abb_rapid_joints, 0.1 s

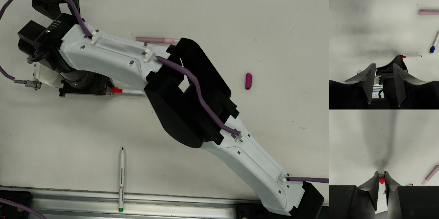R joints 61 144 127 -68 12 -30, 279 86 29, 24 -2 -97, 97 -1 24, 12. L joints -19 115 111 -74 2 -23, 377 159 164, 22 -9 -97, 4 -99 11, 38. Camera -99 -65 704, 44 2 -90, 5 -100 1
T_ROB_R: MoveAbsJ [61.2,144.3,127.3,-68.0,11.8,-29.7], vmax, fine, tool0;
T_ROB_R: g_MoveTo 12.2;
T_ROB_L: MoveAbsJ [-19.0,114.6,110.8,-73.6,1.5,-23.0], vmax, fine, tool0;
T_ROB_L: g_MoveTo 37.5;

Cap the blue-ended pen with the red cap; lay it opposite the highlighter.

T_ROB_R: MoveAbsJ [61.3,145.3,127.7,-70.1,12.4,-29.7], vmax, fine, tool0;
T_ROB_R: g_MoveTo 0.0;
T_ROB_L: MoveAbsJ [-18.7,114.5,110.8,-73.6,1.4,-23.1], vmax, fine, tool0;
T_ROB_L: g_MoveTo 38.0;
